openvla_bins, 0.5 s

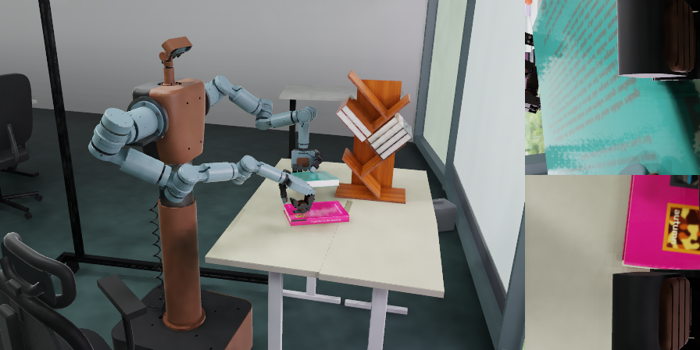R 118 120 1966, -42 84 35, -89 -45 2, 46, tips -75 -72 110, -81 -126 117, -59 -139 115, -14 -82 63, 5 -92 54. L 221 8 2249, 5 36 -93, -36 87 32, 20, tips -65 85 94, -74 119 110, -50 129 109, -12 83 62, 8 92 53. Camera 856, 0 -94 -34

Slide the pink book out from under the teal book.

131 128 139 128 128 128 83 128 128 128 128 128 128 128 128 128 128 128 128 128 128 128 128 128 128 128 128 128 22 128 128 128 128 128 128 128 128 128 128 128 128 128 128 128
